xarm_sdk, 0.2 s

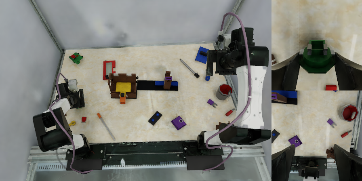R 259 -331 328, 55 0 -84, -2 -100 -1, 75. L 286 382 28, 59 3 -81, 7 -100 2, 60. Camera -194 7 963, 51 2 -86, -2 -100 -4
right.set_servo_cartesian([259.1, -331.3, 328.2, -179.2, -33.3, -1.5])
right.set_gripper_position(700)
left.set_servo_cartesian([285.6, 381.8, 28.5, 178.8, -35.8, 4.9])
left.set_gripper_position(564)

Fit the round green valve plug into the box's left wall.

right.set_servo_cartesian([259.0, -331.3, 328.1, -179.2, -33.2, -1.5])
right.set_gripper_position(702)
left.set_servo_cartesian([285.8, 381.5, 39.1, 178.8, -35.8, 4.9])
left.set_gripper_position(185)
